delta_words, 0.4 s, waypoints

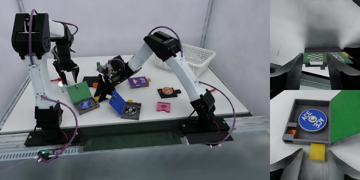R -186 589 803, -78 21 -59, -61 0 80, 45. L -319 516 833, -9 99 9, 81 2 59, 45. Camera 607, 0 56 83, 100 0 0

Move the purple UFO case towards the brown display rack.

R left 1 up 15 away 1 tipaway 0 open 1 L right 7 up 23 near 14 tipnear 3 tipright 2 open 1
